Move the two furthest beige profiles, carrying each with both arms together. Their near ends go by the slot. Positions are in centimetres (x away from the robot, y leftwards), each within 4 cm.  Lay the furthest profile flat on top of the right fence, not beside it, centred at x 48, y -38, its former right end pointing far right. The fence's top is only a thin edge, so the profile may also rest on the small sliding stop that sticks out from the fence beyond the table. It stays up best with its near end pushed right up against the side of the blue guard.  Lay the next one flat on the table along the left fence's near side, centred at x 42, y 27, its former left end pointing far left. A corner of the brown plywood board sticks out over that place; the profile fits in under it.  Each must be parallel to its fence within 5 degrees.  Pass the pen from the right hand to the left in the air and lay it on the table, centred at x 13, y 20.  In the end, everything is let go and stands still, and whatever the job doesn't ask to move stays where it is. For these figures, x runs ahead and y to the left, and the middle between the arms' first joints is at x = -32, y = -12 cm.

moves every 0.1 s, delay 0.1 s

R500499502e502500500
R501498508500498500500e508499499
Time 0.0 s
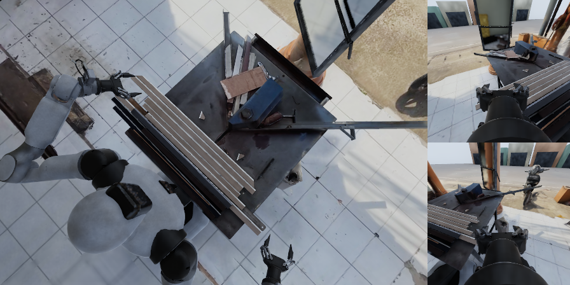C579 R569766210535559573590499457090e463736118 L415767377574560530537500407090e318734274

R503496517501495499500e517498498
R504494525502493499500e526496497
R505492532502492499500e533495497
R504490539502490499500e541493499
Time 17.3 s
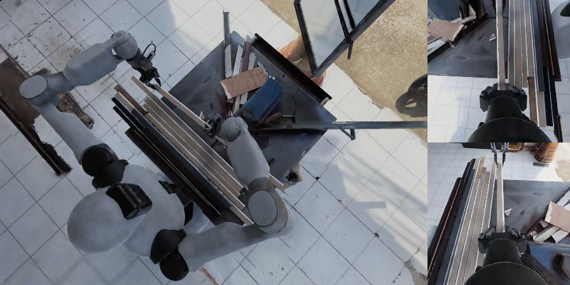C579 R494790331467591526563501577028e541674238 L432791382524595480437499423028e342714342

R515501492498498498490 L513498489499498499490
R515501493498499498490 L513498490
R514501492498499498490 L513497490500499498490
R514501493498499498490 L513497491
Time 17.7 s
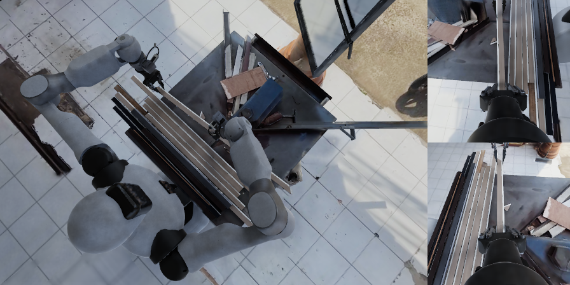C579 R500790328470592523562501579028e541672237 L436791378525595480438499421028e342714343

R514501492498499498490 L512498490499499498490
R514501492498499498490 L513498490
R514501492498499498490 L513498489499499499490
R515501492498499498490 L513498490
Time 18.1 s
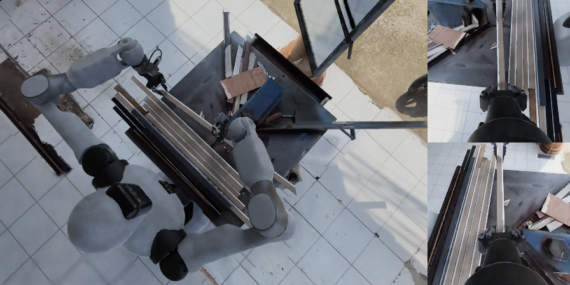C579 R505790325472594520560501580028e540671235 L441790374527594479440499420028e343714343

R515500492498499498490 L513498490499499498490
R515500492498499498490 L513498490
R514501492498499498490 L512498489499499499490
R514501492498499498490 L513498490499499499490
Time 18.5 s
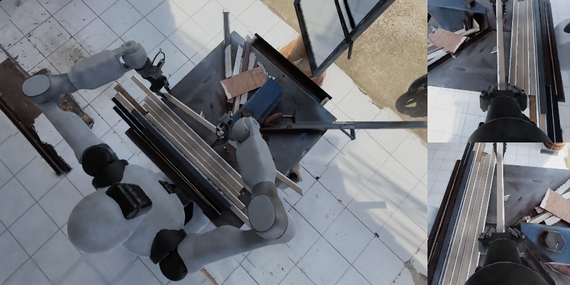C579 R511790322474595517559501581028e540669234 L446790369529593478441499419028e344714344

R514501493499499498490 L513498490499499498490
R514501493499498498490 L513498489500498498490
R514501492498498498490 L512498488
R514500492498499498490 L512498489499499499490
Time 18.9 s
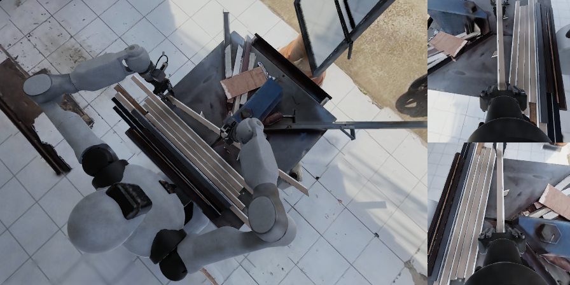C579 R516789320477596515557501582028e540668233 L450790366531593478443500418028e344714345

R514500492498499498490 L513498490
R514501492498499498490e504502495 L513498489499499498490
R514501492498499498490e504503495 L513498489
R512501492498499498490 L511498490499499499490
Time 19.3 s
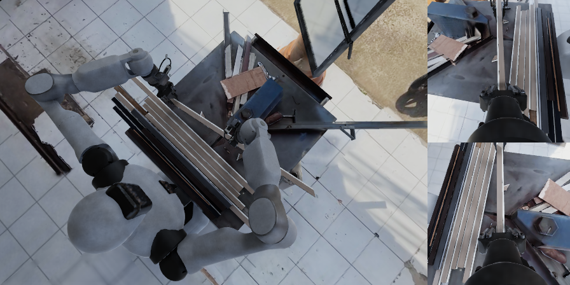C579 R522789317480597513556501583028e540668232 L454790362533592478444500417028e346714346

R513501493498499498490 L512498490
R514501493499498498490 L513498489499499499490
R514501493499498498490 L513498489500499498490
R514501492498499498490 L512498489499499498490
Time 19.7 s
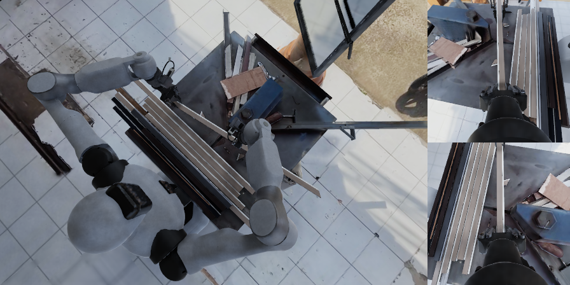C579 R527789315483598511554500584028e540667231 L459789358534591478446500416028e347714347

R513500492498499498490 L512499489499499499490
R514501493498498497490e504504496 L513499489499499499490
R514501493498498498490e505505495 L513498489499499499490
R512501494498499499490 L511498490500499499490
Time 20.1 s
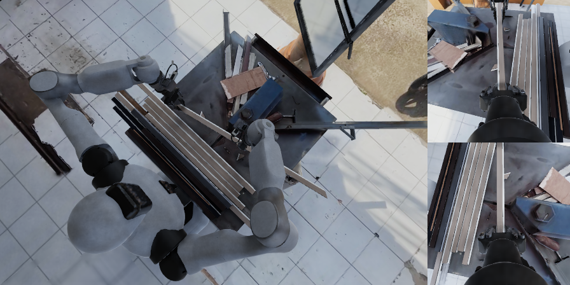C579 R533789312486599507552501586028e541667230 L464789354536591477448499414028e349714349

R513501493498499498490 L512498490500498498490
R514501493499498498490 L513498489
R514501493499498498490 L513498490499499499490
R514501494498499498490 L513498490499499499490
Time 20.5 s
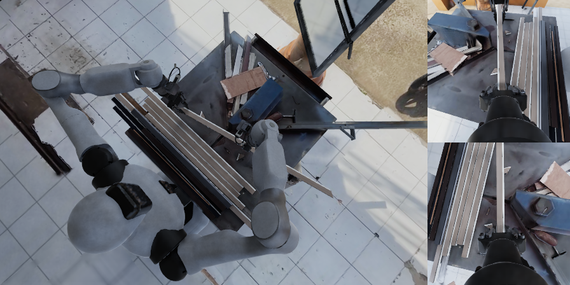C579 R538789310489599506550501587028e541668229 L468789351538590478450499413028e351714350

R514500494498498497490 L513498490499498498490
R514500494498498497490e504505497 L512498490
R513501494498498498490e506506496 L512498490500499499490
R512502495499499499490 L512498491500498499490
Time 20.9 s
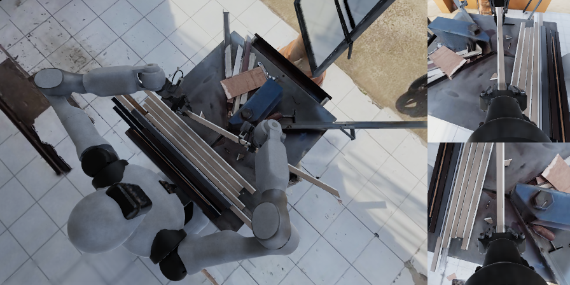C579 R545788308493600503548501588028e541668229 L474789346541588477453499412028e354711352

R513501495499498498490 L511498490
R513501495498498498490 L511497490500498500490
R513500496498498498490 L512497491500498499490
R513501496499498498490 L512498491
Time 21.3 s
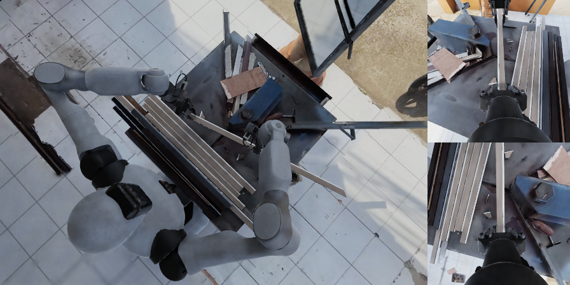C579 R550788307496600501546501589028e542668228 L478789343542588478455499411028e357705354

R513501495499498498490 L512498490500499498490
R514501495498498498490 L512498490499499498490
R514500496498498498490e504505499 L513497490499499499490
R514501496498498497490e505506498 L513497491500499499490e512487504
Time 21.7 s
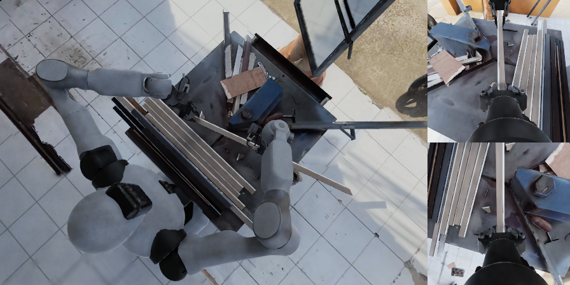C579 R556788305500600499543501590028e542669228 L483789339544587479458499409028e361702356

R513502497499498498490 L512498491500498498490
R513502497499497498490 L512498491
R514502497499497498490 L513498490499498498490e513485503
R515502497498497497490 L514497490e515482503
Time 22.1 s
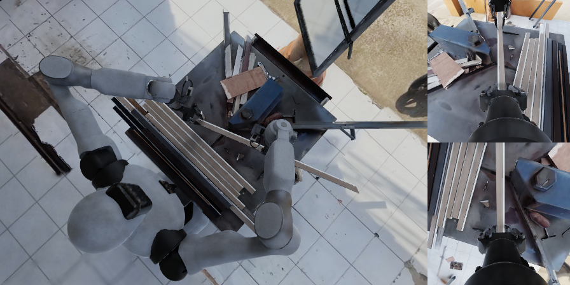C579 R562788304504600498540500592028e543670228 L487789336546586480461499408028e365698357

R513502497498498498490 L512498491500498499490
R514502498498497498490 L513498491500498499490
R514502497498497498490 L513498491500498498490e516483502
R513502498499498497490 L513497492500498498490e517479501
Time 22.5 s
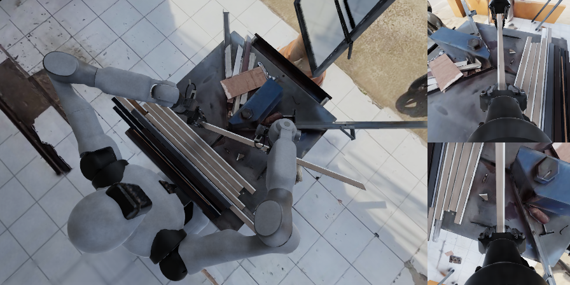C579 R569787304508600496536501593028e542670230 L492788333548585481465499406028e372693358

R513503499499498497490 L512497493500498499490
R514503500498497498490 L513498493500498498490
R515502501498496498490e503508504 L514498493500497498490
R514502501498497497490e504507502 L513497492499497498490e520479498
